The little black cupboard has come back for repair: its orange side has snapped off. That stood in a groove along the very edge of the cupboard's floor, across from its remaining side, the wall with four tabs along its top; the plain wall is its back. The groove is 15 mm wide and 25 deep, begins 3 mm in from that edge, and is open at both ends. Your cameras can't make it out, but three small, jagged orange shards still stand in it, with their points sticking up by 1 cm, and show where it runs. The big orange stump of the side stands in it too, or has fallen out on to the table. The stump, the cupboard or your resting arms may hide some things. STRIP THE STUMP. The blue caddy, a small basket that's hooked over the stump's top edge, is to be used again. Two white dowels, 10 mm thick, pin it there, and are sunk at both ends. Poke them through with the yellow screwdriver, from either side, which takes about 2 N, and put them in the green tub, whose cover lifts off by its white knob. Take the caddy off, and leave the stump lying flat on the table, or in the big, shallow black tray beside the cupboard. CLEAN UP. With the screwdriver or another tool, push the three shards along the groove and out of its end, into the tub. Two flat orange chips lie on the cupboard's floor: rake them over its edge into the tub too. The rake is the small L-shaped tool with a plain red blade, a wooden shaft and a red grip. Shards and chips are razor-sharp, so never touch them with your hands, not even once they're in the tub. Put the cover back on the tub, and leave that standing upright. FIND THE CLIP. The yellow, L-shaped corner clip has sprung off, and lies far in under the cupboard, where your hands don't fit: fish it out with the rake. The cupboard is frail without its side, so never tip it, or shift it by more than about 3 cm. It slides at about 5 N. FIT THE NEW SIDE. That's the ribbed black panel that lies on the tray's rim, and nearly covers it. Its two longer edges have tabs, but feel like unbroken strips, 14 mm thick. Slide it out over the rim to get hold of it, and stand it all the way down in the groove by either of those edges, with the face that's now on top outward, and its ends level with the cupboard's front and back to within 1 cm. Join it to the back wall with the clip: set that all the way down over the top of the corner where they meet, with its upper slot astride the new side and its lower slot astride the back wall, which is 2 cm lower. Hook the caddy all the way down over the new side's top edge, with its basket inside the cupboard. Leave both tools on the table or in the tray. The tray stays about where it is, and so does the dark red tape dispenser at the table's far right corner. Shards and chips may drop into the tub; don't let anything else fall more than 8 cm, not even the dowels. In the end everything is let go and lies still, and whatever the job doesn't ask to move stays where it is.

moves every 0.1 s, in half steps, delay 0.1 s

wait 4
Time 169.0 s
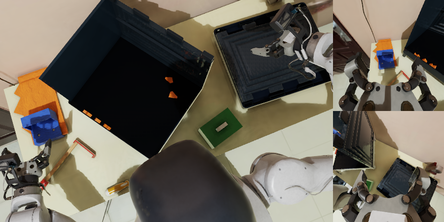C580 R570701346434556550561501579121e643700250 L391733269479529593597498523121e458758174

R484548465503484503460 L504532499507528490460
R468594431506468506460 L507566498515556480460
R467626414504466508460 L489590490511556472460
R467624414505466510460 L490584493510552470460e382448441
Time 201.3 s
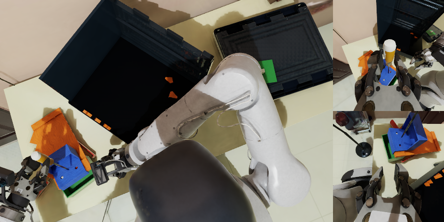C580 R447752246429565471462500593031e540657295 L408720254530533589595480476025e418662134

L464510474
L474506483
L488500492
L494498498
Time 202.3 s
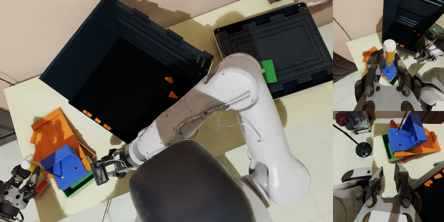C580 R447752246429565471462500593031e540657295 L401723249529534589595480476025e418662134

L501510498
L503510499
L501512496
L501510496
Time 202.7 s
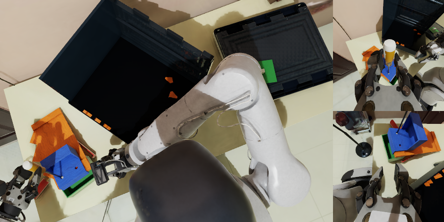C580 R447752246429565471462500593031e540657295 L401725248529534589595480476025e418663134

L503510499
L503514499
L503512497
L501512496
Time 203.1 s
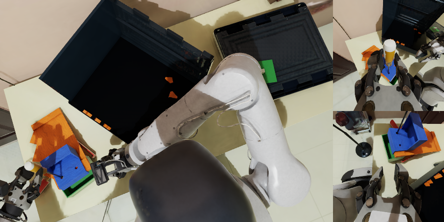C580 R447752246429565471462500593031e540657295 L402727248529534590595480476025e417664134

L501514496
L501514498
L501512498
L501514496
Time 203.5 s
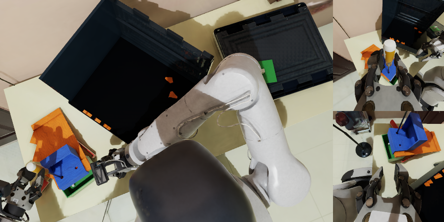C580 R447752246429565471462500593031e540657295 L402730248529534589595480476025e417664134

L501512496
L501512496
L501514496
L501514498
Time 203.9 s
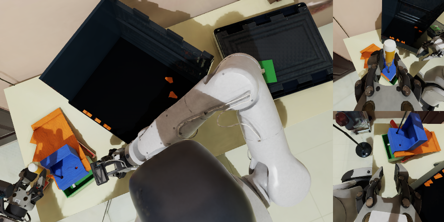C580 R447752246429565471462500593031e540657295 L403732247530534589595480476025e417665135

L500508500
hold
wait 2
L496472505
L492442512
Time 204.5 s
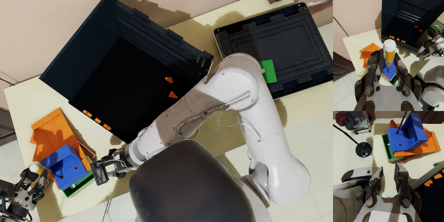C580 R447752246429565471462500593031e540657295 L402732247529534589595479477025e417665135

L488422517
L490422518
L482458498488480486490
L474492477474460469490
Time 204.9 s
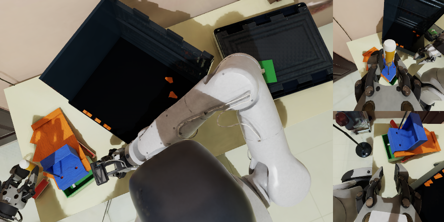C580 R447752246429565471462500593031e540657295 L400720249527534590595477480025e420660134

L478514464468454462490
L478514464468454462490
L481518462468454462490
L483520463468454462490
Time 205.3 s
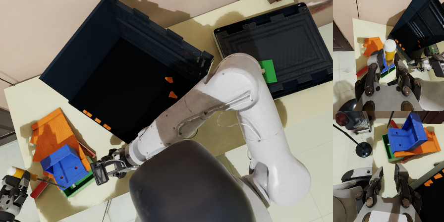C580 R447752246429565471462500593031e540657295 L394722243508549587585451519025e428648135

L490536459465454464490
L495552456463456465490
L506572454460458466490
L509584452459458466490
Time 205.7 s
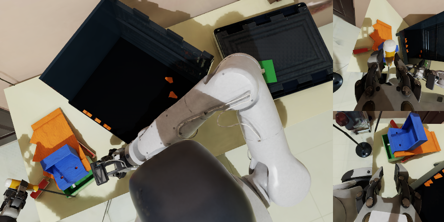C580 R447752246429565471462500593031e540657295 L391731234495569572557442559025e433639140

L513588452459460466490
L513588454459460466490
L513588454461458464490
L510588455461458464490
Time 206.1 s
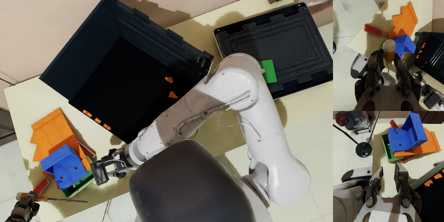C580 R447752246429565471462500593031e540657295 L392749223496589546520456587025e427638147

L508588454460458466490
L508586456460458466490
L508580461464462469490
L507574466469464473490
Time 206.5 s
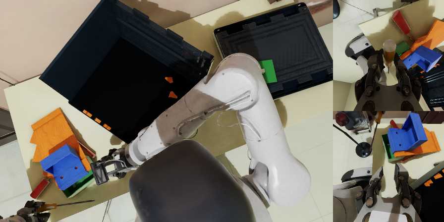C580 R447752246429565471462500593031e540657295 L394766213509598518482483597025e415647153

L503564478478472478490
L500558485484480484490
L498554499492490491490e471546518
L499554510e475542519
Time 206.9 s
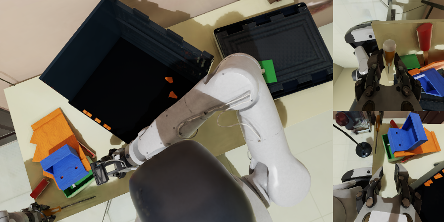C580 R447752246429565471462500593031e540657295 L394779208520598505464502593025e406660155

L499542508
L500530506
L498514506502500501522
L499504504502500501522e498494512
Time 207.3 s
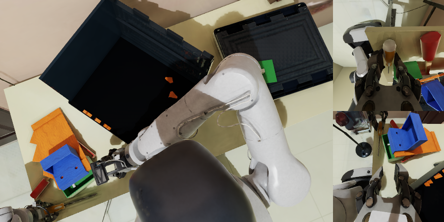C580 R447752246429565471462500593031e540657295 L393787209521598505464503593025e403666157

L501498503500502500519e498490514
hold
hold
hold
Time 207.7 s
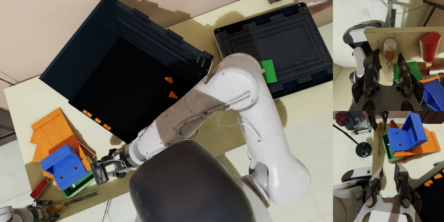C580 R447752246429565471462500593031e540657295 L393787209520598505464503593045e403665158

hold
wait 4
L491450503506500502482
L484398505510500503482
L486396531534498513488
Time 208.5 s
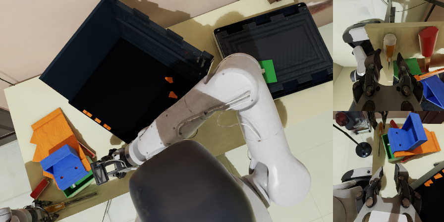C580 R447752246429565471462500593031e540657295 L393781210521597507465501594035e405660158

L506424554555498518500
L526440557562498518500
L525440559565498519500
L529450560565500519500
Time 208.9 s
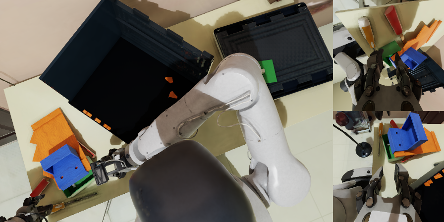C580 R447752246429565471462500593031e540657295 L394764222509589545467460586028e415647152

L531462560563500518500
L537476562560500515500
L539486561559498513500
L537492556553498511500
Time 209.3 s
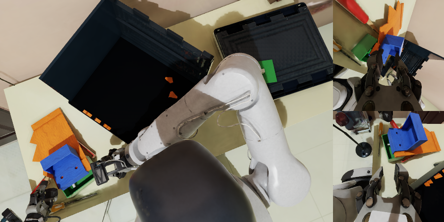C580 R447752246429565471462500593031e540657295 L400756236498559580477421557028e416652145

L535496549545500510500
L525498540535500509500
L519502531530500505500
L510502520520500504500
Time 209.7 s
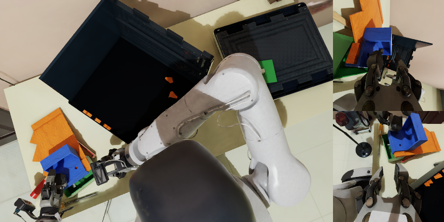C580 R447752246429565471462500593031e540657295 L406753246495531595484406530028e409666144

L506504513512498502500
L500502506506498500500
L502504501
hold
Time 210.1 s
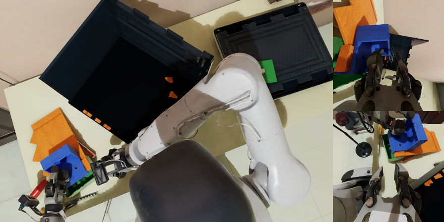C580 R447752246429565471462500593031e540657295 L407754248494523597486404522028e407673144

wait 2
L495508522
L493514548499498502500
L492508556
L494504551
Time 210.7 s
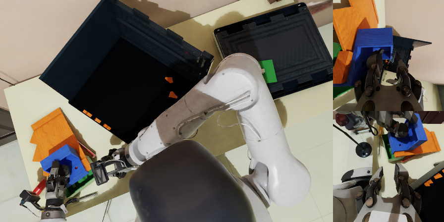C580 R447752246429565471462500593031e540657295 L407756253493525597486404523028e406677145

L495504536
L496500526
L496498513502500501472
L496496505502500501472
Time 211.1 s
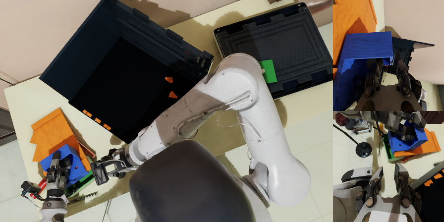C580 R447752246429565471462500593031e540657295 L406757259493524597486404523022e405683145

L497498503500500500484
L498504499
L498504499
L498504499
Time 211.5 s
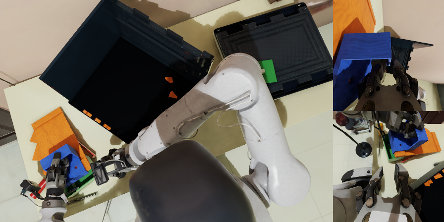C580 R447752246429565471462500593031e540657295 L406756260493523597486403522004e405684145

L498504499
L498504499
L499504497
L499504497
L498504499
L498504499
L499504497
L499504497
L500480494506500506496
L503456490515500511496
L496448507517502512496
